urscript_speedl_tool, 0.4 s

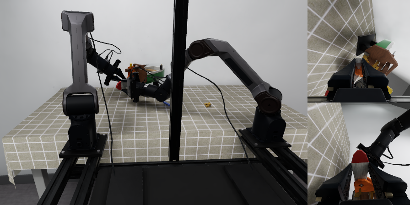R -145 279 921, -85 -2 52, 2 -100 -1, 42. L -159 274 992, 66 66 36, 38 -71 60, 15. Camera 375, 0 37 93, 100 0 0

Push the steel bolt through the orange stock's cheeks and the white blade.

speedl(in_tool([0.000, 0.001, 0.000, 0.00, 0.00, 0.00]), a=5) # right
rq_move(157) # right
speedl(in_tool([-0.004, -0.001, 0.000, 0.00, 0.00, 0.00]), a=5) # left
rq_move(255) # left
